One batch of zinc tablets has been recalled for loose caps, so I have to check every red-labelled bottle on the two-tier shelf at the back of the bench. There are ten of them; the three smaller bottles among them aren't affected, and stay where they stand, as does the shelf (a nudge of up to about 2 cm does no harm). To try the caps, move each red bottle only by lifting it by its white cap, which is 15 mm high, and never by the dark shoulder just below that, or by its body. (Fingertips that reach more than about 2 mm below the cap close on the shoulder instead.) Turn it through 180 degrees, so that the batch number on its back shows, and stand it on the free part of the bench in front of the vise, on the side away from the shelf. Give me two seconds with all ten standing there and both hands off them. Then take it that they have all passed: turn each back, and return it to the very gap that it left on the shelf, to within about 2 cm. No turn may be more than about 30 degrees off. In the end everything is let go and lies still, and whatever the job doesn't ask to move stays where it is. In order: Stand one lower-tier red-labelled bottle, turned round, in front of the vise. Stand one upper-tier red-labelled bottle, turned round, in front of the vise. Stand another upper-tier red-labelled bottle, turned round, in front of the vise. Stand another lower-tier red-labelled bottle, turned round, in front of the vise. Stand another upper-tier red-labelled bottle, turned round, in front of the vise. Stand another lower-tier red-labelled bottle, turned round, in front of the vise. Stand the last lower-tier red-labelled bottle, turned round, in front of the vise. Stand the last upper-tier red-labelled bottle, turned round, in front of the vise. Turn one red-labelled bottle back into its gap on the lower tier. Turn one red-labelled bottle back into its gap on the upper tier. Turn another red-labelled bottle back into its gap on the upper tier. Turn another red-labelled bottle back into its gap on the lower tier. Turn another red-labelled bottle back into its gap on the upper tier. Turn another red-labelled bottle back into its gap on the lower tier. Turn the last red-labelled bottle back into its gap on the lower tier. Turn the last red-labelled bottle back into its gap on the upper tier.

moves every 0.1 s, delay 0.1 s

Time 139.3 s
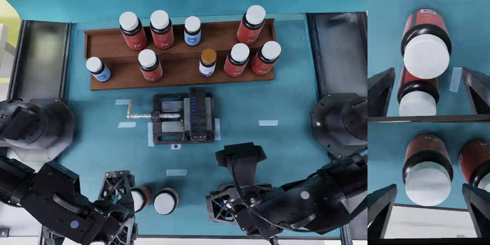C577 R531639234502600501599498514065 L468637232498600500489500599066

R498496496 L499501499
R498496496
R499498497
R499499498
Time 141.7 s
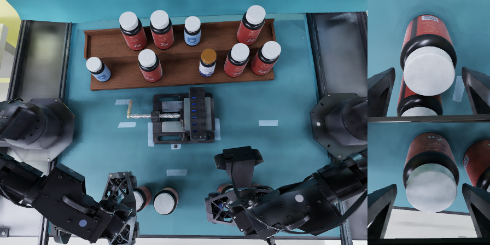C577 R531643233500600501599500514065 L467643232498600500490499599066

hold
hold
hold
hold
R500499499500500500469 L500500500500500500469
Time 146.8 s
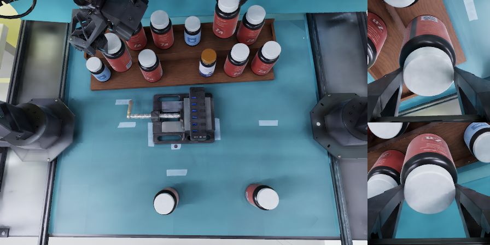C577 R528611350503600498404504527047 L454621329499600499468499405047

R498515519500487502490 L500522505500486500490
R501519514500489501490 L500522504500487500490
R502522509499487501490 L500522503500485499490
R501523508499487501490 L499523503500485500490
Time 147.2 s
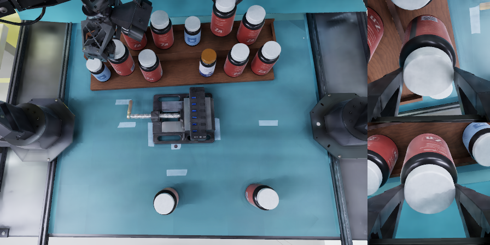C577 R526618355502600499400502507047 L454630330499600499486499401047

R502515506499493501490 L499516503500490500490
R503513505499493500490 L500513503500490500490
R503511503500491500490 L500513503500489500490
R502511502500491501490 L499514502500489500490
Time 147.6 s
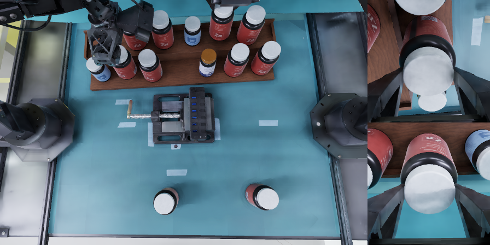C577 R527624355503600499400503495047 L454635330498600499499499400047

R502510502499492501490 L499512502501490499490
R502507502499493501490 L499510502501491499490
R502503502500496501490 L500507502500495500490
R502503501 L500506501
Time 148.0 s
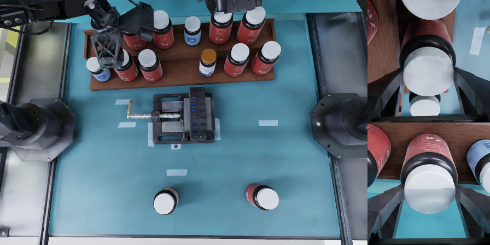C577 R527627355503600499401503486047 L454638329499600499509499400047

R502504500 L500507500
R502503500 L501508500
L500507500
L501504501
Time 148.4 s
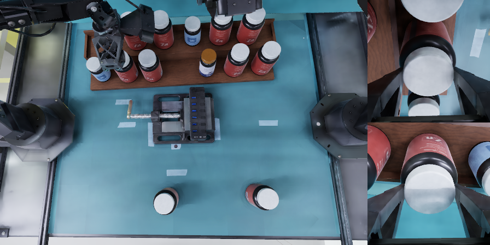C577 R527629355502600499401502486047 L454640329498600499509499400047

R501500502 L500502501
hold
L500502500
L501502501
R501501502 L500502500
R501501502
R501500502
hold
R501501501499500501520 L500502501500499500520
R501501501499500500520 L500502500500499500520
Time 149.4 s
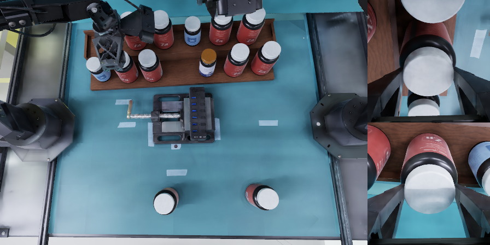C577 R527629355502600499401502486052 L454640329499600499510499400052

R501500501499500500513 L501501500500500500514
hold
R501499501
R501499502
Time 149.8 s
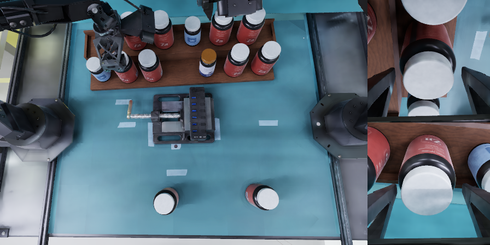C577 R527629355502600499401502486065 L454641329499600499510499401065

R500499502
R500489501500499500500 L500491500500499500500
R499478501501498501500 L500482500500497500500
R502474487501494501500 L504475493501493499500
